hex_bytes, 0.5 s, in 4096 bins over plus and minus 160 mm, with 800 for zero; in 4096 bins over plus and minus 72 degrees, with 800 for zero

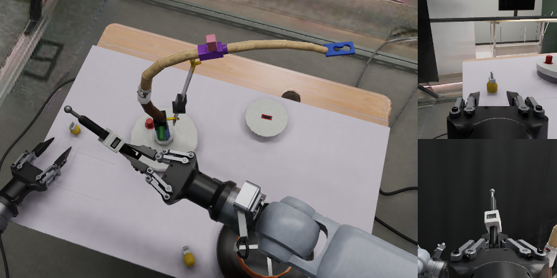R -137 677 266, -88 0 48, 47 -7 88, 15. L -352 955 387, 47 25 85, 88 0 -48, 50. Camera 983, 0 92 39, 100 0 0

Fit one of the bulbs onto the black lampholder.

800800800800800800FFF8037F398180E8077F9836
